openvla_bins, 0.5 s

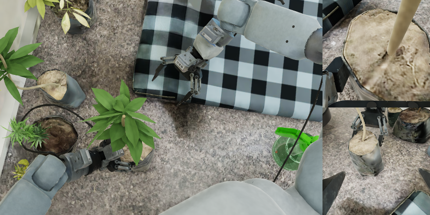R 9 -40 1177, -62 68 38, -68 -71 16, 99. L -71 119 1252, 74 -17 65, 39 90 -21, 75. Camera 1329, 0 -23 -97

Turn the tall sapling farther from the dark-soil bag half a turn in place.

102 166 143 133 123 86 249 128 129 129 128 128 129 241
